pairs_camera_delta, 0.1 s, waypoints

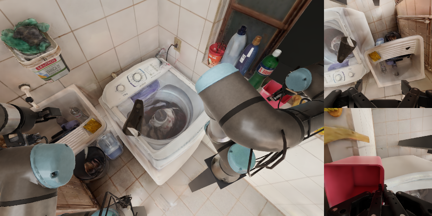R 580 -52 836, -12 33 94, -80 53 -29, 4. L -407 45 540, -18 11 98, -91 36 -20, 88. Camera 1081, 0 -53 -85

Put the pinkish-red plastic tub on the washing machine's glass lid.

R: position x=-8 y=+5 z=-7 rotation rx=-0.2 ry=+0.1 rz=+0.0 grip=-4
